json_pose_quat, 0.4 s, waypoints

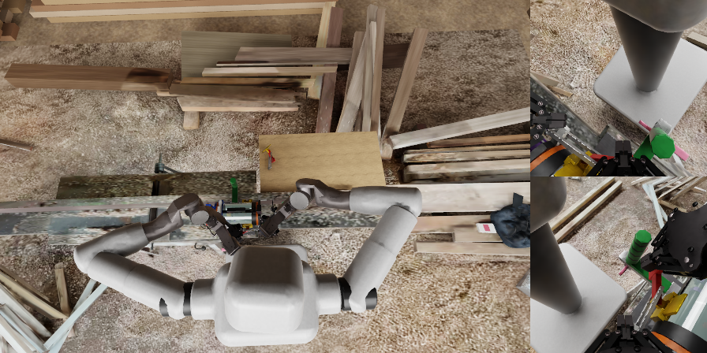R 212 15 186, -38 58 -72, 76 64 12, 0. L 188 97 184, -32 -45 -83, -62 77 -18, 0. Camera 55 -8 1349, 32 0 -95, -3 -100 -1
{"right": {"position": [0.212, 0.015, 0.186], "rotation": [0.313, -0.369, -0.850, -0.206], "gripper": 0.000}, "left": {"position": [0.188, 0.097, 0.184], "rotation": [0.232, 0.294, -0.911, 0.174], "gripper": 0.000}}

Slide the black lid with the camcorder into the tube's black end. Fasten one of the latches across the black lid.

{"right": {"position": [0.217, -0.003, 0.207], "rotation": [0.314, -0.368, -0.851, -0.205]}, "left": {"position": [0.204, 0.111, 0.184], "rotation": [0.212, 0.295, -0.914, 0.180]}}
